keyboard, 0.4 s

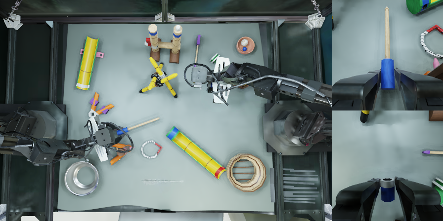R 162 805 154, -27 96 4, 9 -2 100, 22. L -162 822 -17, 69 69 24, 33 0 -94, 17. Camera 854, 0 100 7, 100 0 0

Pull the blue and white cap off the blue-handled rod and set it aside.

R> a1 f10 x22 L> w1 x17
